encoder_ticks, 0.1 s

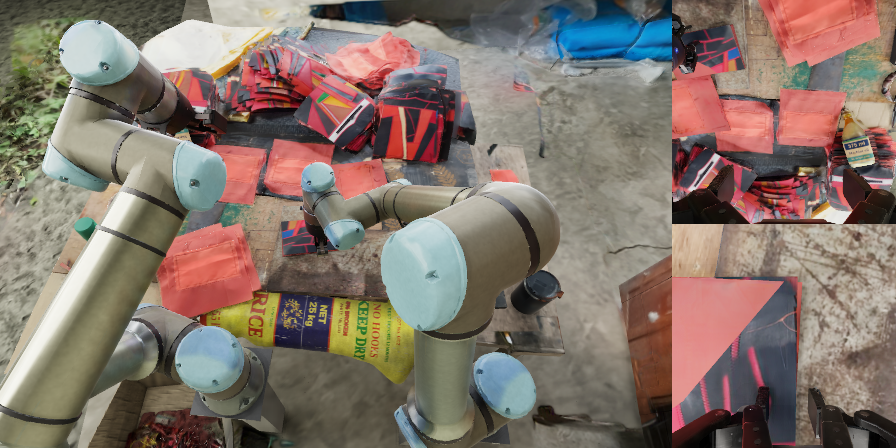R joints 122 -70 115 -136 -90 -71, 373 109 24, 0 0 -100, -97 -23 0, 35. L joints 73 -127 111 -105 -81 -15, 377 350 435, 51 2 -86, -3 100 0, 88. Camera -170 34 955, 56 3 -83, 8 -100 2
3435,1253,3359,497,1021,1244,35,2883,607,3313,858,1125,1873,88

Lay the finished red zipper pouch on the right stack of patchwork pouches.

3436,1245,3356,508,1020,1244,0,2883,607,3313,858,1125,1873,88
